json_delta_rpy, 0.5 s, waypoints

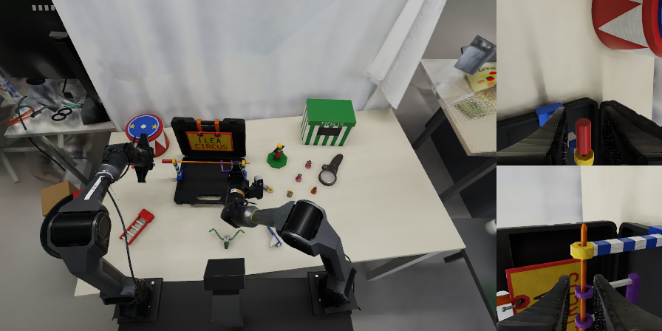R 387 -20 148, 93 -6 -35, -35 3 -94, 18. L 431 293 171, 49 -5 -87, 87 -7 49, 28. Camera -112 -33 950, 54 -3 -84, -5 -100 0

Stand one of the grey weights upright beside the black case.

{"right": {"position": {"x": -56.1, "y": -53.2, "z": -9.8}, "rotation": {"roll": 15.6, "pitch": 11.2, "yaw": 6.4}, "grip": 0.38}, "left": {"position": {"x": 0.2, "y": -0.1, "z": 0.2}, "grip": 0.29}}
